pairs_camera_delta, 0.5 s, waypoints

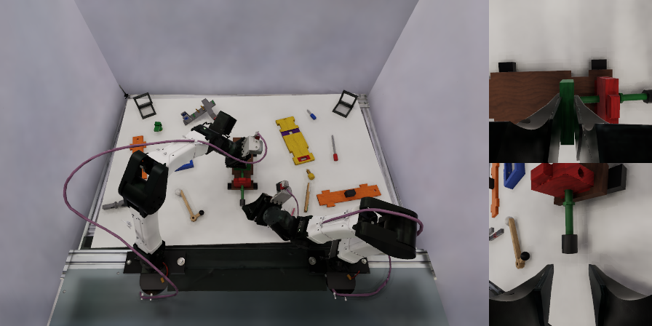R 22 160 966, -50 -41 76, 73 28 62, 41. L 3 4 1004, 72 35 60, -2 87 -49, 14. Camera 961, -1 -51 -86

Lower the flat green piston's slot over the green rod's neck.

R: position x=-9 y=-9 z=+9 rotation rx=+0.1 ry=-0.1 rz=+0.4 grip=-1 | L: position x=+0 y=-2 z=+0 rotation rx=+0.2 ry=-0.1 rz=+0.0 grip=-14
